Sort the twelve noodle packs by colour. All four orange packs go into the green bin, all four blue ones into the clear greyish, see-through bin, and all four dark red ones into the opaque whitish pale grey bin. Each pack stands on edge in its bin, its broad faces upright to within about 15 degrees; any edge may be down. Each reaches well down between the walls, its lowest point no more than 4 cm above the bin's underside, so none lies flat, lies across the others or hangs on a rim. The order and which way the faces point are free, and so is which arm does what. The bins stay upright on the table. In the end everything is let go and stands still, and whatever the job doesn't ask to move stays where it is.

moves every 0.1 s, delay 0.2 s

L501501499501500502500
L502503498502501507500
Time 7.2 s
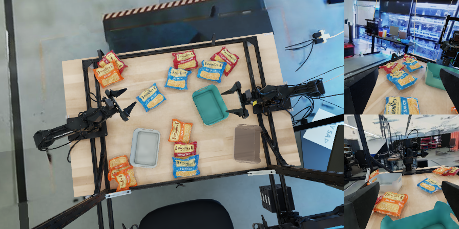C581 R560809311401495484483512598080 L451812322582499557556483419080

L504506496504502514500
L506508494507504520500
L508510490509507526500
L508513489511509531500
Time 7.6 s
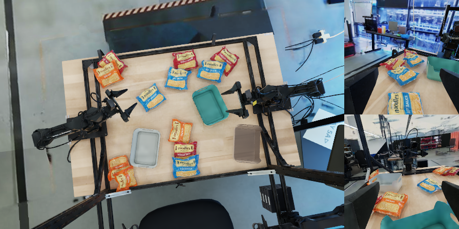C581 R560809311401495484483512598080 L452813320583507555555493417080

L508513487513512534500
L507514486515514536500
L506513484517517538500
L504513484518520539500
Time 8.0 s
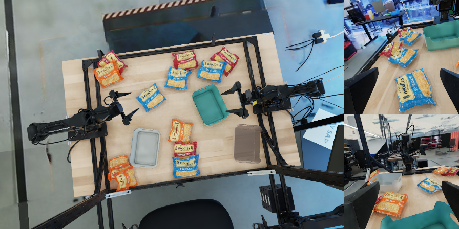C581 R560809311401495484483512598080 L455818316581535546538528412080

L503513484517522538500
L502511485516522535500
L501509485515523533500
L500509487514522530500
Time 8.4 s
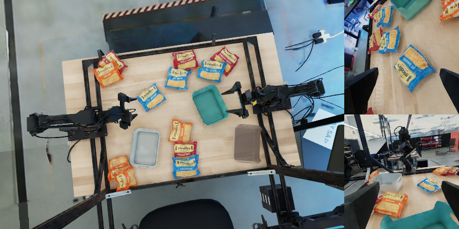C581 R560809311401495484483512598080 L457822309567565537489557419080

L500507489512520526500
L499505490509517522500
L499503493506513516500
L499503496504508509500
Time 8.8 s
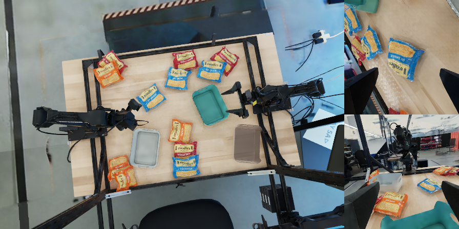C581 R560809310401495484483512598080 L457826304546582533444556440080

L500502499502503504500
hold
hold
hold
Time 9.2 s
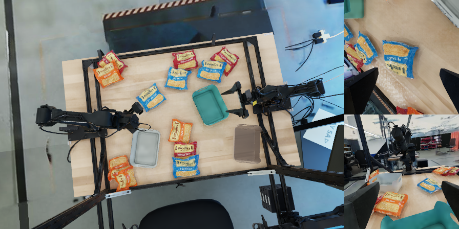C581 R560809310401495484483512598080 L457826302540586533432552448080

hold
L503504503
L509510513
L515519527499500501500
L517525538
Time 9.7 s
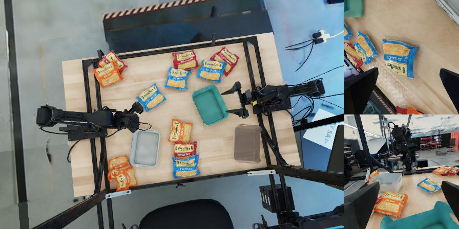C581 R560809310401495484483512598080 L458827304539586533432552448080

L514525544
L509522541
L504515528501500499500
L502506511
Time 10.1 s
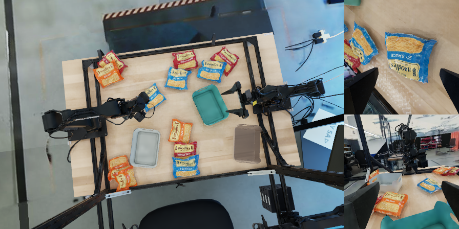C581 R560809310401495484483512598080 L463837318539586532432550447080

L500502502
hold
hold
hold
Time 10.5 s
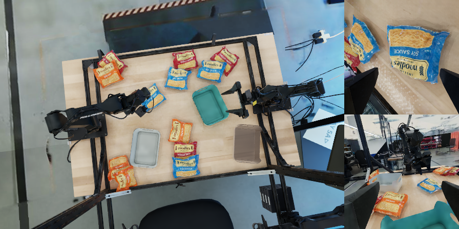C581 R560809310401495484483512598080 L464839323540586532432551448080

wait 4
L500506500
L501512499
L501515499
L500515499
L500512499499501500500
L501511500
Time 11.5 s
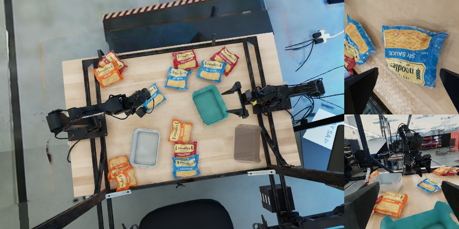C581 R560809310401495484483512598080 L464844323540586532432551448080

L501512500
L500513499
L500511500
L500510500
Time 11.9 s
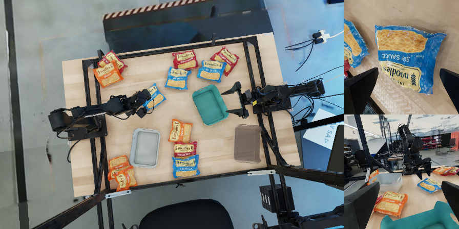C581 R560809310401495484483512598080 L464848323540586532432551448080

L501509499
L500506499
L500505500
L501505500
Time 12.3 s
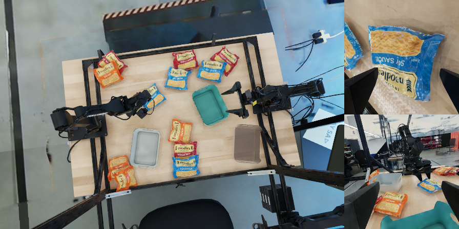C581 R560809310401495484483512598080 L464852322540586532432551448080

L501507500
L501506500
L500506499
L500505500
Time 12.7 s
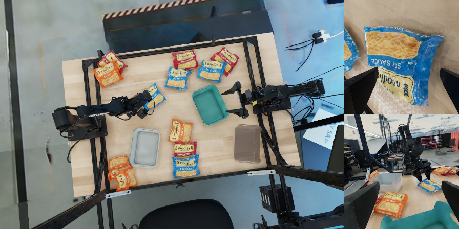C581 R560809310401495484483512598080 L464854322540586531431551448080

L500505500500501500500
L500504500
L500505500
L500505500
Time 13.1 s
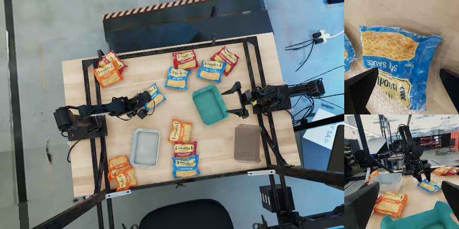C581 R560809310401495484483512598080 L464856322540586531431551448080

L500505500
L498507499
L497509498
L500500500500500500500
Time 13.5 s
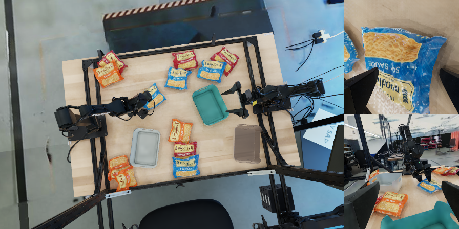C581 R560809310401495484483512598080 L465856323542585532432553449079

L500500500
L498497500
L498499499
hold
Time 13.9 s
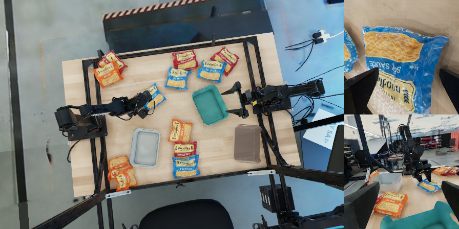C581 R560809310401495484483512598080 L465856323542585533432553449079

hold
L501496500499500501500
L501493499
L506495503
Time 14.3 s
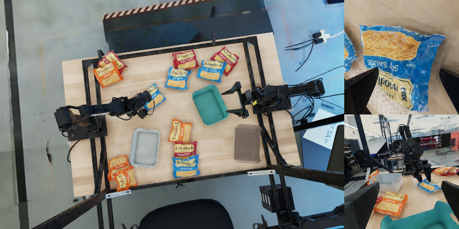C581 R560809310401495484483512598080 L465856323541586532432552448079

L510500507
L509501507
L508503506496500505500
L509506506492500510500
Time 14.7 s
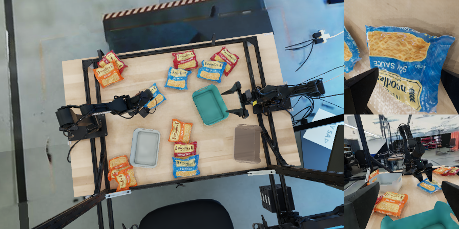C581 R560809310401495484483512598080 L467855325540586532432551448079

L509507507490500514500
L508508506489500515500
L508509506488500516500
L508509506487500516500
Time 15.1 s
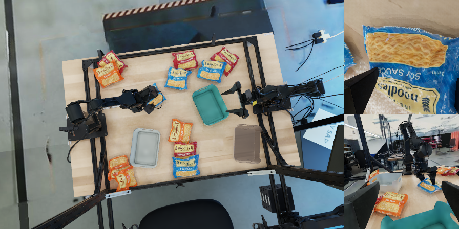C581 R560809310401495484483512598080 L470857327527594522425535443079

L507509505489500514500
L506508505491500512500
L504507504500500502495
L503503503507500491494
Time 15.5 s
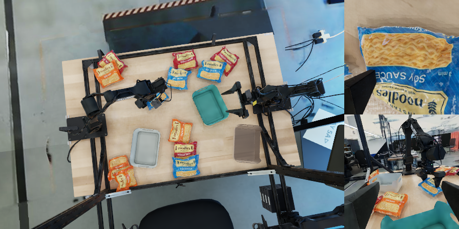C581 R560809310401495484483512598080 L475858330510599508421512439079

L502502502511500486490
L503499503511500485491
L504496503512500484483
L503496503512500484487
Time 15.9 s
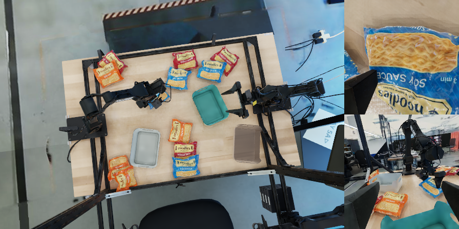C581 R560809310401495484483512598080 L477859331521596517423527442074

L504497503512500484479
L503498503512500485485
L503497503511500485477
L503497503511500486482
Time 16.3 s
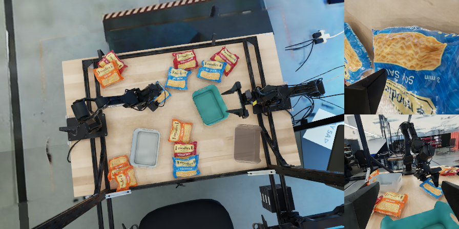C581 R560809310401495484483512598080 L478858332541586531432552449053

L503496502506500492471
L502495501502500497477
L502494502500500500464
L503494501500500500464
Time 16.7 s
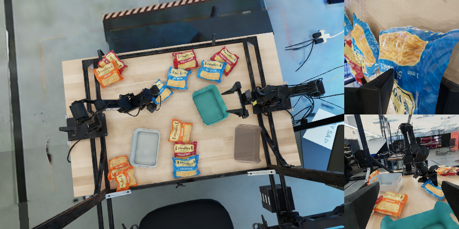C581 R560809310401495484483512598080 L479857334553574541441567456037

L502491501500500499464
L501490501
L501488500
L501485500
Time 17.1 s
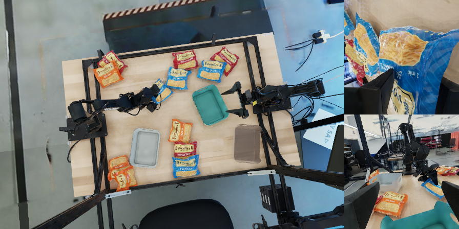C581 R560809311401495484483512598080 L479855334553574541441567455037

L500484500
L500485501
L501485501
L501485500
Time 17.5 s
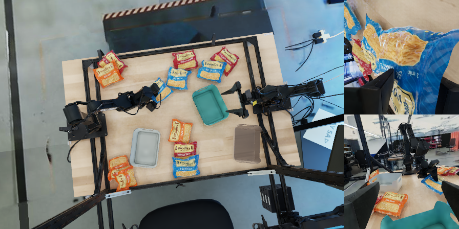C581 R560809311401495484483512598080 L479849334553574541441567455037

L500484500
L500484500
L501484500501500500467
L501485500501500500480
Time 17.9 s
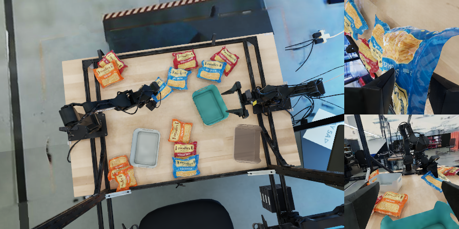C581 R560809311401495484483512598080 L480843334553574541441567455027

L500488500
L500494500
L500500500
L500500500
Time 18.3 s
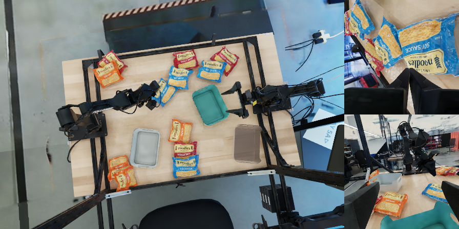C581 R560809311401495484483512598080 L480838334553574541441567455000

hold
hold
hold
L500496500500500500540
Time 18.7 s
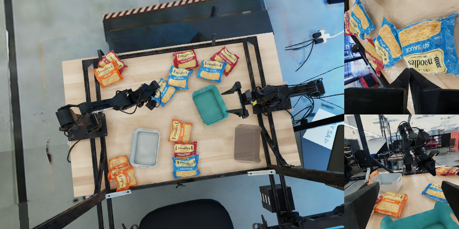C581 R560809311401495484483512598080 L480838334553574541441567455000

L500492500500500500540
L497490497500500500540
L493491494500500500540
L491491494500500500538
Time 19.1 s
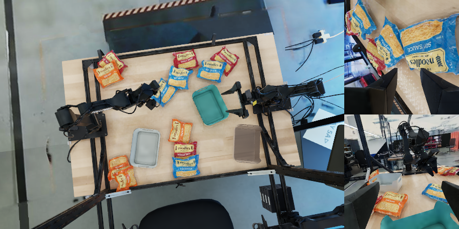C581 R560809311401495484483512598080 L480836334553574541441567456035

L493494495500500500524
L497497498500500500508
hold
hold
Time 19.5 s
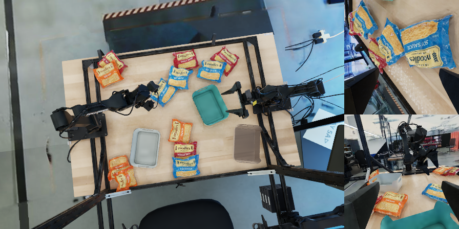C581 R560809311401495484483512598080 L477833332553574541441567456079

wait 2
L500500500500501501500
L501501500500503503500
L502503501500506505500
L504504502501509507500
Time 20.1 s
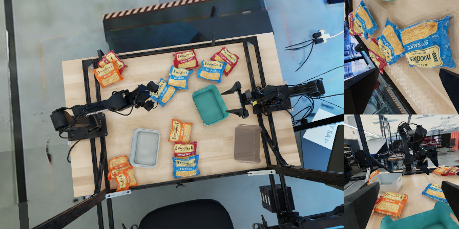C581 R560809311401495484483512598080 L477833332553574541440567456079

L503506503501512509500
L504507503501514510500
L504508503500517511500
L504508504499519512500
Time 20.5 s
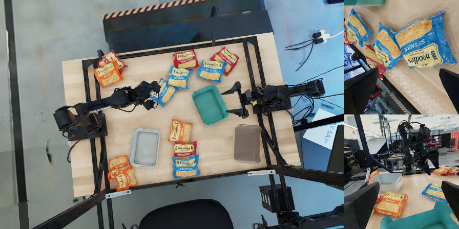C581 R560809311401495484483512598080 L478835333550579534428561466079

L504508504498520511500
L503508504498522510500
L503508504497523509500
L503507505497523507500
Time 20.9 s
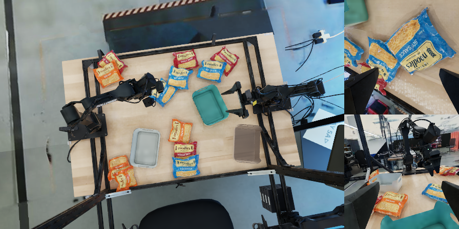C581 R560809311401495484483512598080 L480838334545587520414548486079

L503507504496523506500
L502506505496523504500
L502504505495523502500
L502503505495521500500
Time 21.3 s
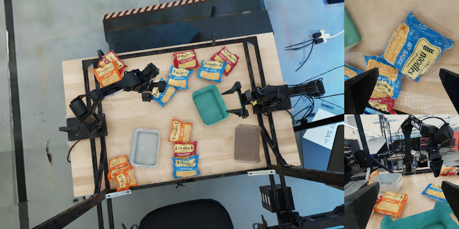C581 R560809311401495484483512598080 L481840336541591501409540512079

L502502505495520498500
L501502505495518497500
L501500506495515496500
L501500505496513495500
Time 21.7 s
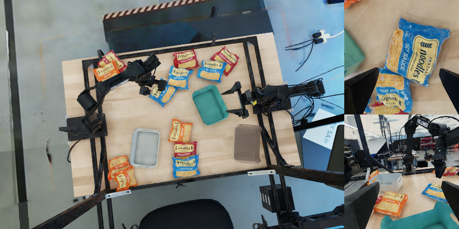C581 R560809311401495484483512598080 L482841338539590483416543534079

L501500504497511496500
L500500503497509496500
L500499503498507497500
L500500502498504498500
